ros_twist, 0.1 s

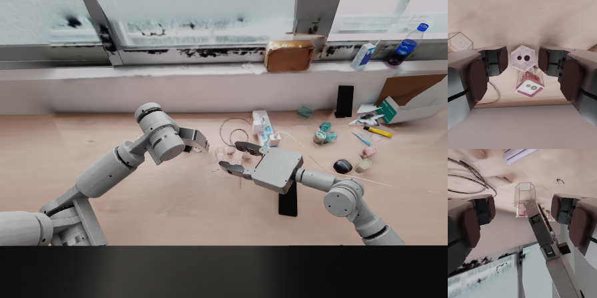R 509 -30 55, 51 73 -45, -81 58 3, 101. L 567 117 20, 36 -15 -92, 25 97 -5, 59. Base. Head 0 58. Camera 65 -1 822, 53 0 -85, 0 -100 0

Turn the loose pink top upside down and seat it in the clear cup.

right_twist: {linear: {x: 0.000, y: 0.000, z: 0.000}, angular: {x: 0.00, y: 0.00, z: 0.00}}
right_gripper: {position: 0.101}
left_twist: {linear: {x: 0.000, y: -0.006, z: -0.009}, angular: {x: 0.00, y: 0.00, z: 0.00}}
left_gripper: {position: 0.050}
cmd_vel: {linear: {x: 0.000, y: 0.000}, angular: {z: 0.00}}
head: {pan: 0.00, tilt: 0.00}
